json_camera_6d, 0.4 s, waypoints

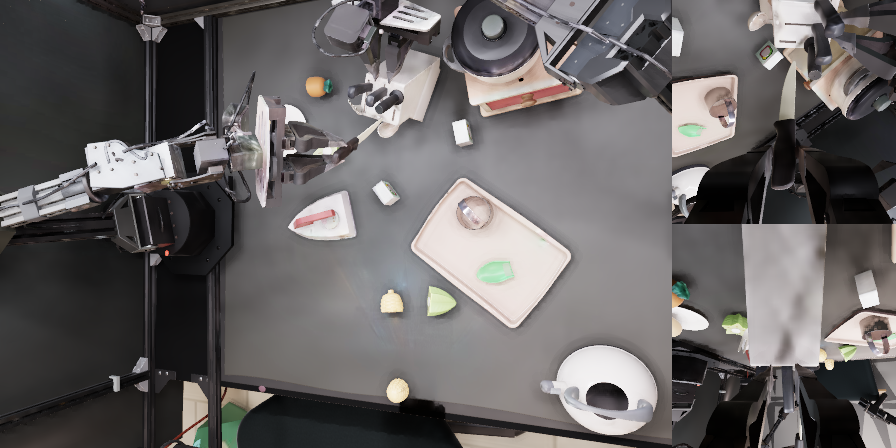R 70 -222 811, 0 68 73, 85 39 -36, 19. L 2 -99 744, 93 -15 35, 9 -81 -59, 17. Camera 915, -41 1 -91
{"right": {"position": [0.070, -0.222, 0.811], "rotation": [0.532, -0.618, 0.579, 0.847, 0.389, -0.363], "gripper": 0.019}, "left": {"position": [0.002, -0.099, 0.744], "rotation": [-0.368, -0.575, 0.731, 0.093, -0.805, -0.586], "gripper": 0.017}}

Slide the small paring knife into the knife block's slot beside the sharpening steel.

{"right": {"position": [0.076, -0.222, 0.821], "rotation": [0.548, -0.615, 0.567, 0.836, 0.392, -0.384], "gripper": 0.019}, "left": {"position": [0.009, -0.104, 0.754], "rotation": [-0.369, -0.573, 0.732, 0.091, -0.806, -0.584], "gripper": 0.000}}
